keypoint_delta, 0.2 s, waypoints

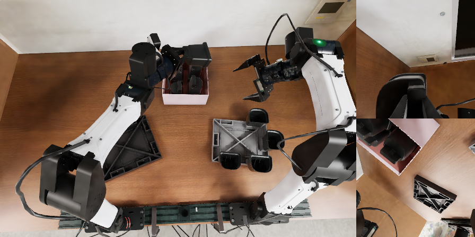R 205 560 347, -68 72 13, 39 51 -76, 95. L 17 499 428, 64 22 74, 31 -95 2, 11. Camera 794, -1 93 37, 100 1 0

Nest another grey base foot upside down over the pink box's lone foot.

R521535468549598426679528522 L527479522431606503418570500
